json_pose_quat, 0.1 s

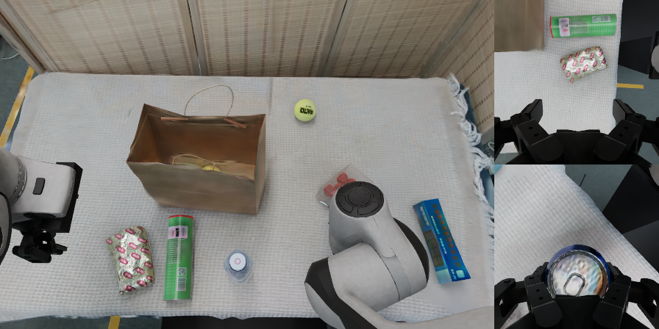R 297 -247 110, -20 -20 -96, -73 69 0, 63. L 340 296 335, 0 0 -100, -100 0 0, 85. Camera 209 -13 906, 39 0 -92, 1 -100 1
{"right": {"position": [0.297, -0.247, 0.110], "rotation": [0.132, 0.393, -0.908, 0.055], "gripper": 0.063}, "left": {"position": [0.340, 0.296, 0.335], "rotation": [0.002, -0.708, 0.706, 0.001], "gripper": 0.085}}

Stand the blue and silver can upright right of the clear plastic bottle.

{"right": {"position": [0.295, -0.243, 0.087], "rotation": [0.130, 0.382, -0.914, 0.049]}, "left": {"rotation": [0.003, -0.708, 0.706, 0.001]}}
